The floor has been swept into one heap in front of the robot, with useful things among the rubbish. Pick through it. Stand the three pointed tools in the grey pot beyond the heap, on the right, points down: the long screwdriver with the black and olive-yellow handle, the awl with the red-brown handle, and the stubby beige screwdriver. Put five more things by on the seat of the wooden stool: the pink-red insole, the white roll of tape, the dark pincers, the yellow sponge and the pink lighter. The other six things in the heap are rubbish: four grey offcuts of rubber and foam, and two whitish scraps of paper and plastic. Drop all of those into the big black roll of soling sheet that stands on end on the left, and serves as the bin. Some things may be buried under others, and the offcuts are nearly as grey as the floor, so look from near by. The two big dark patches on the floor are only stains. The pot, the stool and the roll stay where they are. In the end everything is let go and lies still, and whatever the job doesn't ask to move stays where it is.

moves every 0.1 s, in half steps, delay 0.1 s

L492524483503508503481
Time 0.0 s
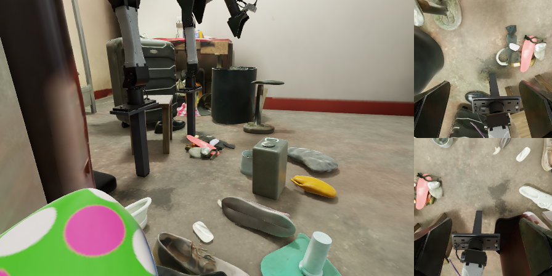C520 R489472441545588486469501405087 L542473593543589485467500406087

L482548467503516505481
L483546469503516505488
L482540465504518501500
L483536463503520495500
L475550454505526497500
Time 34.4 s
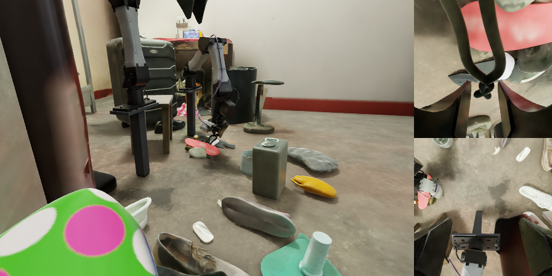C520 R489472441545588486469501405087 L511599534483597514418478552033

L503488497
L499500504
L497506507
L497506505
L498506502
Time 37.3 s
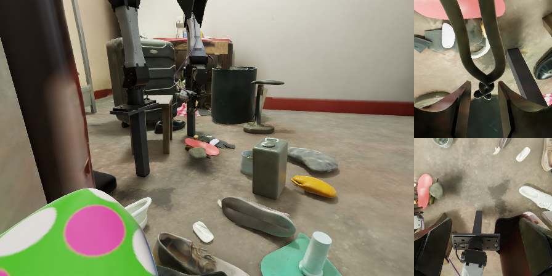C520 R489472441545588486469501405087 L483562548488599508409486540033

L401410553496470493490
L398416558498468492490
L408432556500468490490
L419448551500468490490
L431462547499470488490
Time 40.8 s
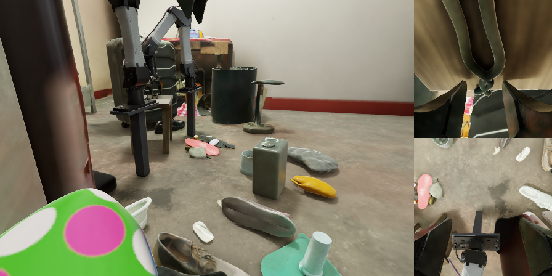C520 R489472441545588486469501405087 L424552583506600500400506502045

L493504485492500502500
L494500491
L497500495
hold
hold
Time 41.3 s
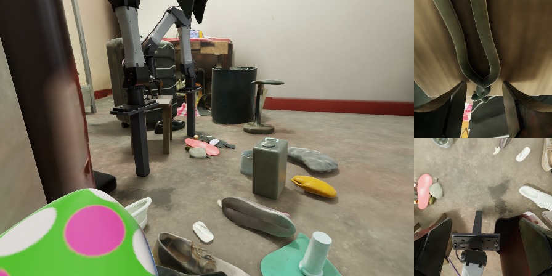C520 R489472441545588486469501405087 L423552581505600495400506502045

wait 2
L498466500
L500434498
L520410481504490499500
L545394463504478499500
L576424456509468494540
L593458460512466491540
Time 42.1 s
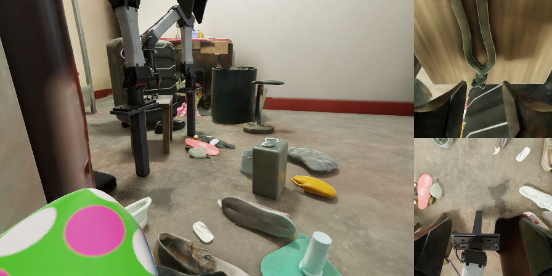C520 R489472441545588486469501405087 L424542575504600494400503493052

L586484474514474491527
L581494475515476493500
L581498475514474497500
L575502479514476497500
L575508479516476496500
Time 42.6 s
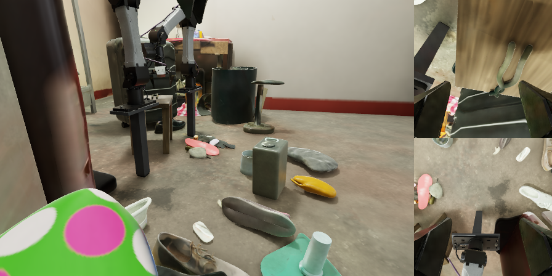C520 R489472441545588486469501405087 L438540564508600499405507468086

L573512479518476496500
L573516477518476496500
L569514468516474498500
L562512457510474500500
L556510450508474500500
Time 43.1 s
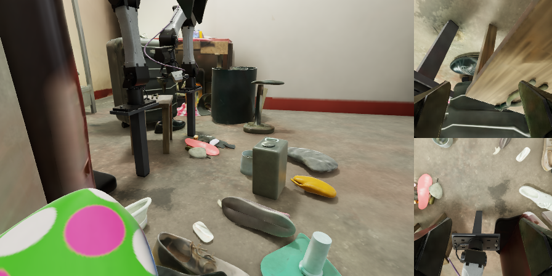C520 R489472441545588486469501405087 L453543557510599509415514449086

L553516445506474499500
L554524440506472499500
L551526443503474497500
L551532443503472497500
L550536441503470495500
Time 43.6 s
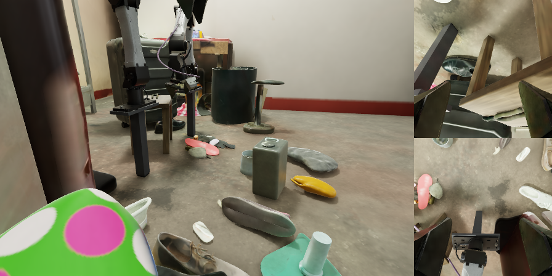C520 R489472441545588486469501405087 L463549547509598517428518433086

L546536442503468495500
L546542442503466495500
L544546443505464495500
L545548445505464495500
L545552445506464492500
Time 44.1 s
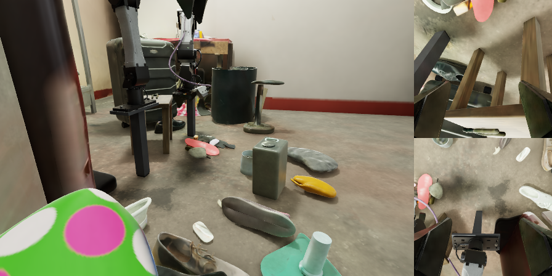C520 R489472441545588486469501405087 L471558536508597522443523421086

L543552447506462492500
L541552447507462494500
L542554449507462494500
L542554451509460494500
L540550458511462495500
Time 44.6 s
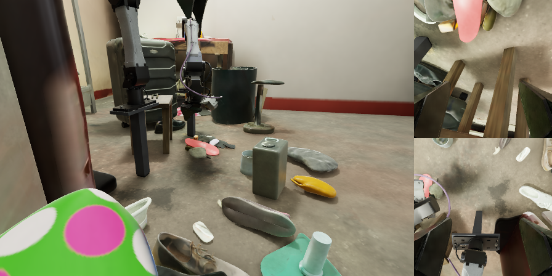C520 R489472441545588486469501405087 L479570523506597525462526411086

L537552467513460495500
L538554479516460496500
L536552488518460498500
L525534502518470500500
L515532519516478500500
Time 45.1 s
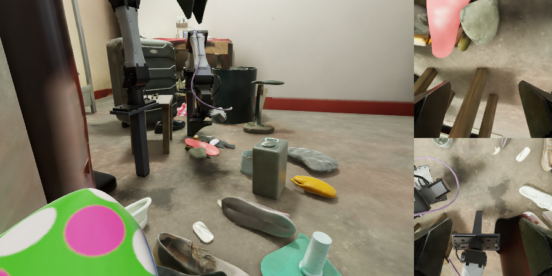C520 R489472441545588486469501405087 L486583511504596526484526405086

L507528529515484503500
L505534532515488503500
L509536529513488503500
L509532521511490502500
L511524512506490501500
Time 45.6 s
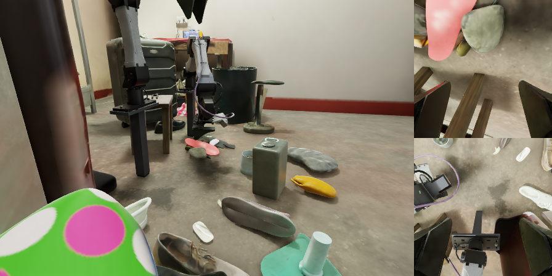C520 R489472441545588486469501405087 L487590514503595532491532406086

L512520506504492501500
L512520506502492502500
L512522508504492501500
L510524510504492501500
L509518510504494501500
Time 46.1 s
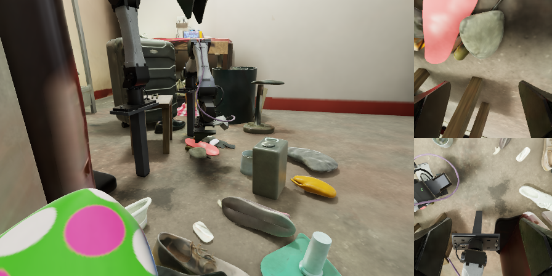C520 R489472441545588486469501405087 L488593514502595532493532405086

L509512510505494503500
L508506508505494503500
L509506510505496503500
L507506511505496503500
L507504511505496503500
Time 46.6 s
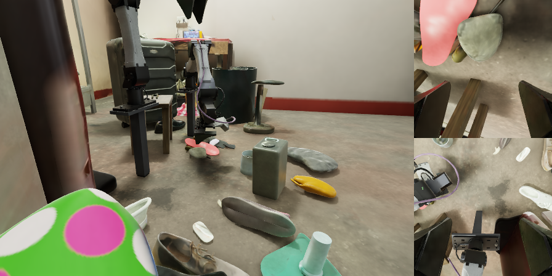C520 R489472441545588486469501405087 L488594514502595532494532405086

L505504511505496503500
L502500510
L497498507
L495496505
L493496506
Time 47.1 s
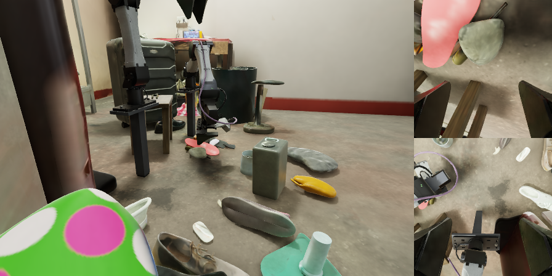C520 R489472441545588486469501405087 L490595514502595532496532405086

L494496508
L494498508
L495498505
L497500503
hold
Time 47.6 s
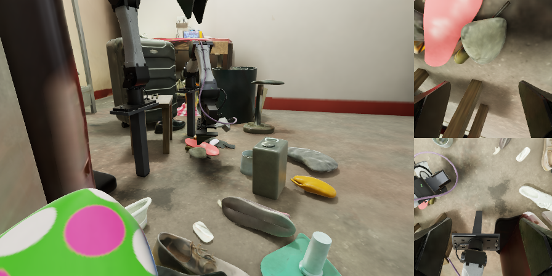C520 R489472441545588486469501405087 L489595515501594534496534406086

hold
hold
L500526508
L502550518
L501572524
L505582523
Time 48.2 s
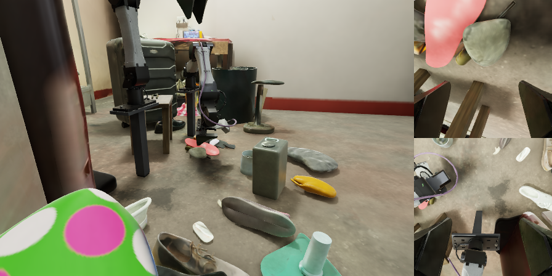C520 R489472441545588486469501405087 L489598517500593536496536407086

L507578521
L509570514493500497500
L510560508491500498500
L510552506491502498500
L509536502491502498500
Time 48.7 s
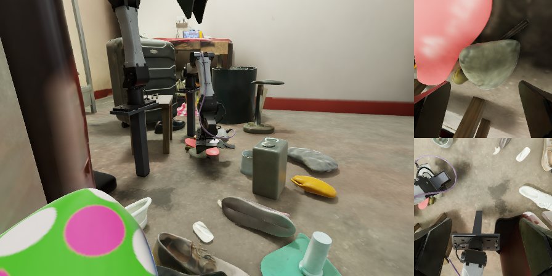C520 R489472441545588486469501405087 L488611522500593537496537407086

L510522500491502498500
L510514500494502499500
L510510500
L508508500
L508508500
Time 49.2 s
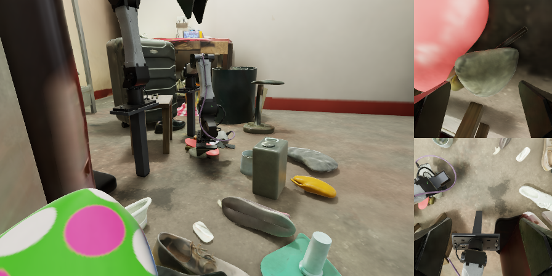C520 R489472441545588486469501405087 L489613522500594535497535407086

L505514503
L503516505
L503518505
L502520508
L502522510
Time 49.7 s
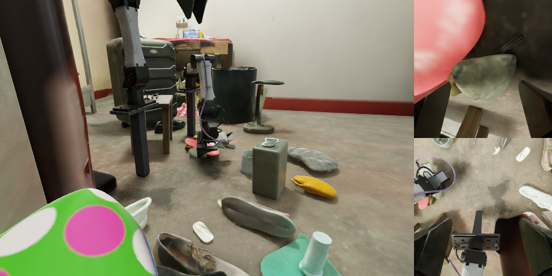C520 R489472441545588486469501405087 L489616522500594534496534406086

L500522510
L501514506
L502508502
L502502500500500498460
L502502500500500498460
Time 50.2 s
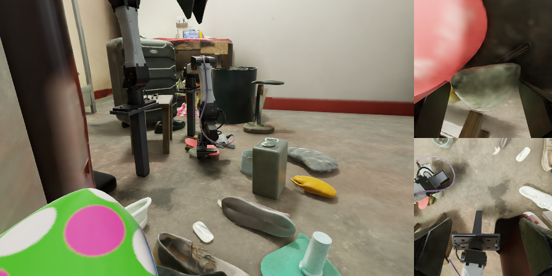C520 R489472441545588486469501405087 L489618523500594534496534406080

L502502500500500498460
L502502502500500498460
L502500502500500498460
L500488502
L500476502
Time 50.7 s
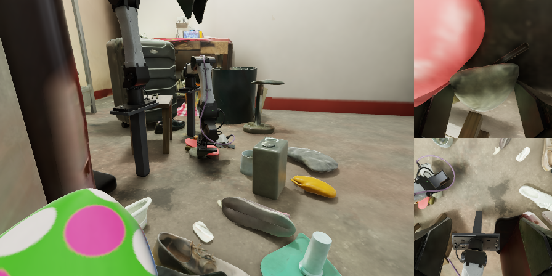C520 R489472441545588486469501405087 L489619523500594533496533406075

L502454502
L502432500
L504406491
L509382477
L511360469495500497490
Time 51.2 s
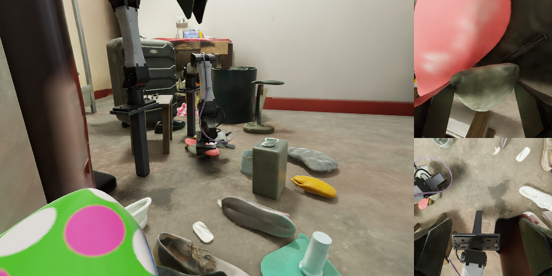C520 R489472441545588486469501405087 L488614527500593536496536407075

L510350471
L506384482
L503422495
L501454504
L500466508
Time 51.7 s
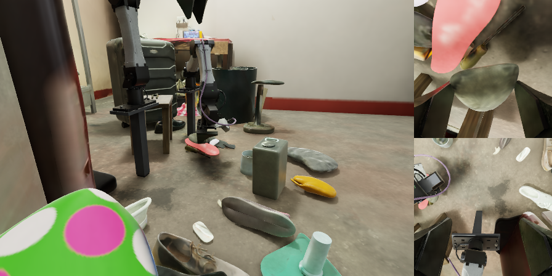C520 R489472441545588486469501405087 L489598522501595532496532405075

L501466504
L502468500
L503468497
L504474491
L504482491
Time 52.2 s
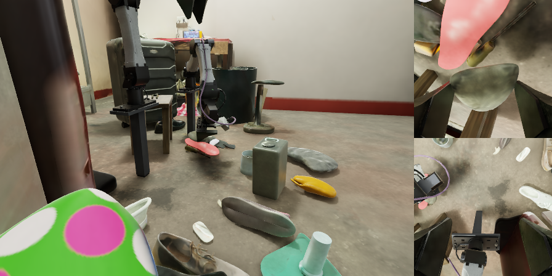C520 R489472441545588486469501405087 L489595524500594535496535406075

L503494497
hold
hold
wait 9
L504474509
L510446518500496500490
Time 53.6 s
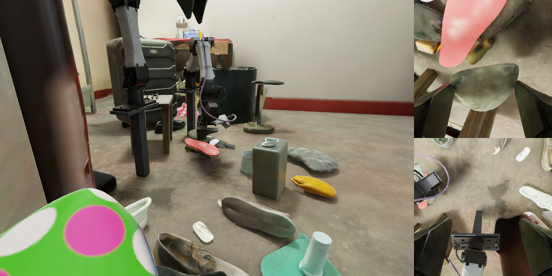C520 R489472441545588486469501405087 L489593524501594534496534406075

L524416542499490496490
L537396555497486495490
L543396580496482493490
L543408597498482492490
L534430595501484494490
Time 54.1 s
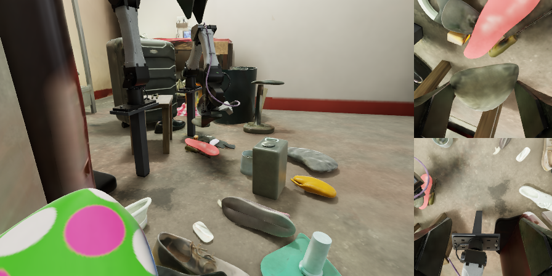C520 R489472441545588486469501405087 L493580534499594535503535406075

L528446578499488494490
L525456564496492493490
L520470541497496495490
L522470540494496493490
L523468546494494493490
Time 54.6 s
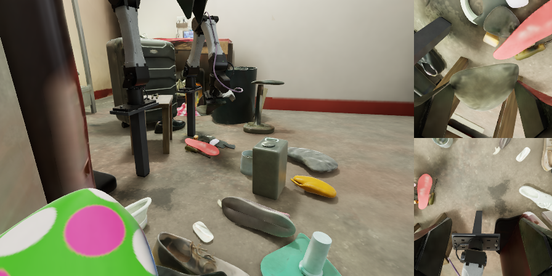C520 R489472441545588486469501405087 L498567553498593537516537408075

L523462564495492495490
L522470542493496495490
L524472542494498493490
L520470553495498495490
L524464568495494495490
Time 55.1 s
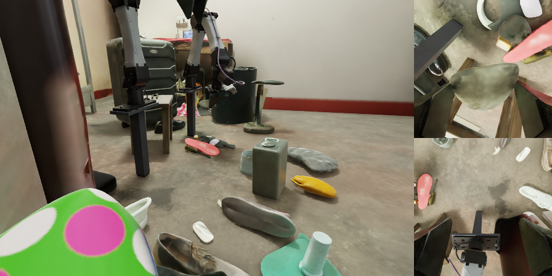C520 R489472441545588486469501405087 L501561565497594535523535409075

L524470550495496495490
L521470548497498495490
L519468557499500496490
L519460574499496496490
L517466558
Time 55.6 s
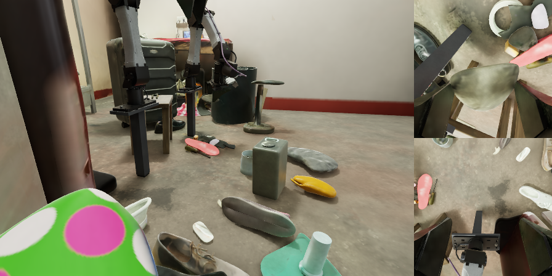C520 R489472441545588486469501405087 L506555576498595531532530410075

L515464558500500498490
L514464562500502500490
L519456576500498498490
L513464558
L515456573502500498490
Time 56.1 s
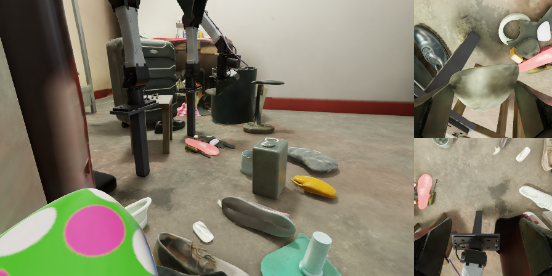C520 R489472441545588486469501405087 L510547589499596529541527413075

L519446590502498498490
L524428613499492494490
L527418619500494492490
L532412614500498492490
L539410614500500490490
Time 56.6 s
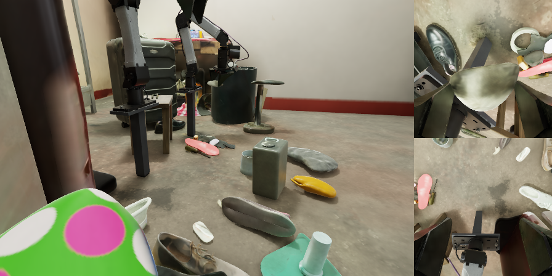C520 R489472441545588486469501405087 L512538606498596527552525418075

L539412616500500490490
L540414618497500488490
L538424602497502488490
L539440588495504489490
L535454574494506491490
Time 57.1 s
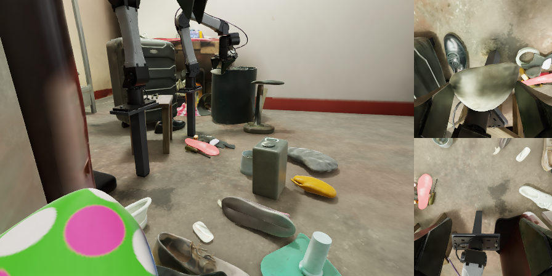C520 R489472441545588486469501405087 L517522631500596528564522426075

L532468550494508493490
L537466555495506489490
L541464562495504487490
L545458580496498484490
L541466564497500486490
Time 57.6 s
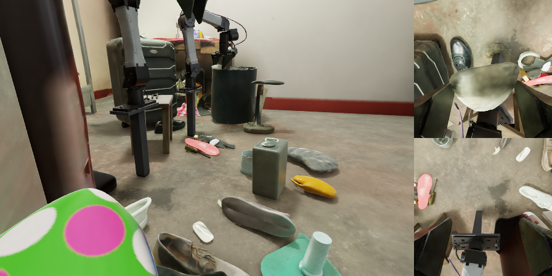C520 R489472441545588486469501405087 L519515645501597526567519428075

L541470562497502486490
L542472566497500486490
L546468584498496484490
L542474568498498484490
L542478568498500484490
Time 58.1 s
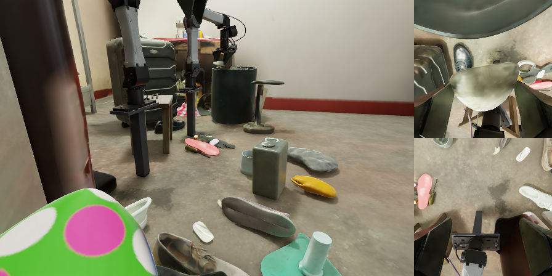C520 R489472441545588486469501405087 L522509659503597525572516433075

L544480574498500484490
L550480591500496482490
L546486574500498484490
L545494572500498484490
L546498576500496482490
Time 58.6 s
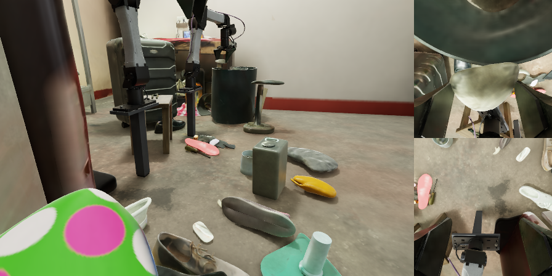C520 R489472441545588486469501405087 L525506672505597524577512437075

L549500587501494479490
L548506585504494481490
L546508574504498481490
L547508563504500481490
L546506559506500480490
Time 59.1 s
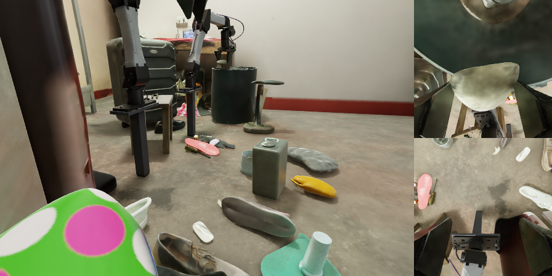C520 R489472441545588486469501405087 L528508683508597523581507442075

L542502548506500482490
L541502546507502484490
L541502546509502484490
L542504548509500484490
L540506548509500484490
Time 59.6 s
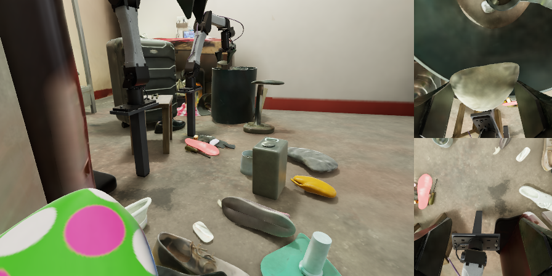C520 R489472441545588486469501405087 L529509687509597522582505443075

L541504552510500481490
L543504554510500481490
L542500550512500481490
L543498545512500481490
L542498540511502483490
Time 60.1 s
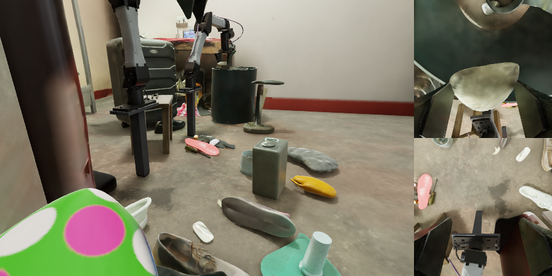C520 R489472441545588486469501405087 L529511689510597522583504444075

L542498538511502483514
L540498538511502483512
L540498538511502483512
L535498535509502486500
L527498527508500490500
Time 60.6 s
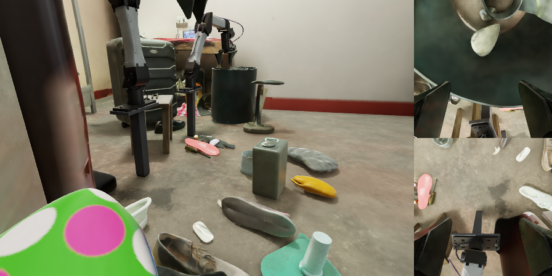C520 R489472441545588486469501405087 L531511691513596523583503444086

L516498517506500492500
L508498508
hold
hold
L497500497
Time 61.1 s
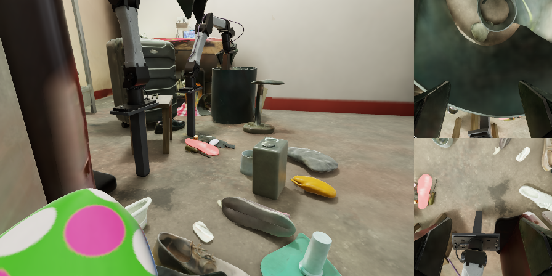C520 R489472441545588486469501405087 L535511695518595527583500444086

L495500495
L495500495
L495500495
L497500495
L497500495
L495500495
L495500495
L495500497
L497498497
L498498498
L498498498
L498498498
L498498498
L498496498
L498496498
L498496498
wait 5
L493496469501506504500
L486496440501514506500
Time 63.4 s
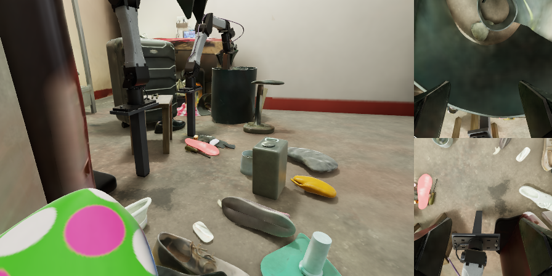C520 R489472441545588486469501405087 L534511694517595526583500444086

L489494443501514504500
L497490443507518503500
L501494440509524504500
L495506423508526506500
L495506425512528506500
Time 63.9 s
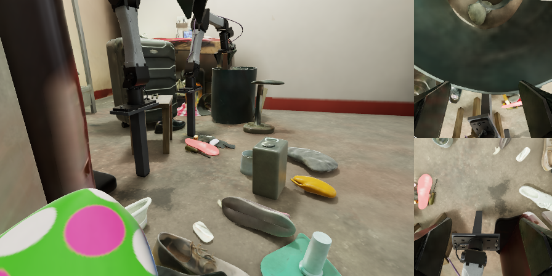C520 R489472441545588486469501405087 L528511679515596522579501439086

L496504431513528505500
L497508433515528505500
L503506458513522503500
L503512458513522503500
L502516456513522503500
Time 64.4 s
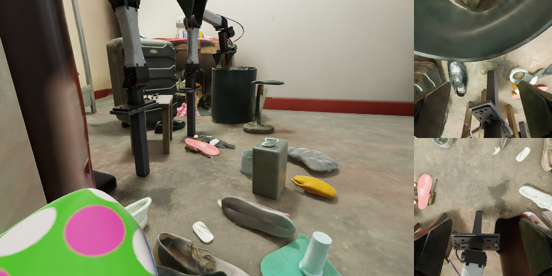C520 R489472441545588486469501405087 L525512662515596522570505429086

L498524437512526506500
L504514454511522504500
L505516458511520504500
L504524454511520504500
L498534437510524508500
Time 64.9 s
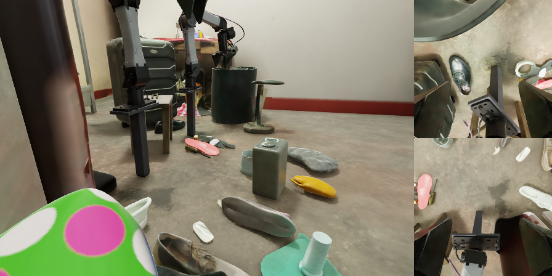C520 R489472441545588486469501405087 L522515650514596523560510421086

L502524454509518504500
L505522458511516502500
L504530454511514502500
L500538436509518504500
L504528454509512502500
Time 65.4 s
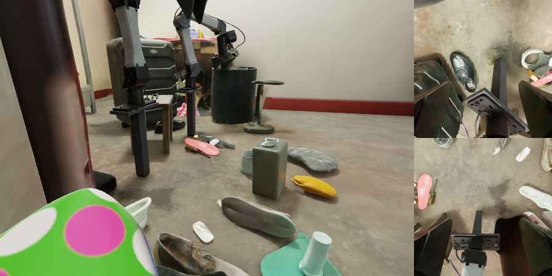C520 R489472441545588486469501405087 L519521636513597523547514413086

L505530458509512502500
L506536454509512502500
L500546438509516504500
L502534456509512502500
L505532458508510500500
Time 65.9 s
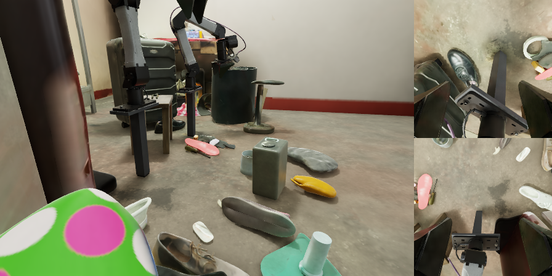C520 R489472441545588486469501405087 L516529623511597522535517408086

L506536454508510500500
L502546438509516502500
L504538454508512500500
L504538454508508500500
L503542450506510501500
